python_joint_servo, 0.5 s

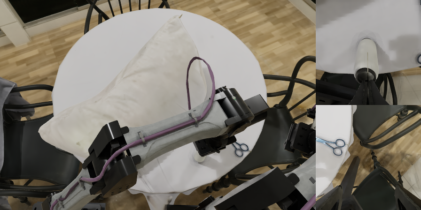R joints -56 86 79 -75 -4 -31, 168 -426 198, 13 -7 -99, -41 -91 1, 57. L joints -65 132 126 -84 0 -87, 191 -204 129, -1 0 -100, 37 -93 -1, 0. Camera 1 -67 771, 45 1 -89, 2 -100 0
right.servo_j([-0.970, 1.498, 1.372, -1.317, -0.066, -0.541])
right.gripper.move(0.057)
left.servo_j([-1.132, 2.312, 2.198, -1.462, 0.000, -1.510])
left.gripper.move(0.000)

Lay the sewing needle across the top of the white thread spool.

right.gripper.move(0.058)
left.servo_j([-1.131, 2.305, 2.151, -1.424, 0.002, -1.511])
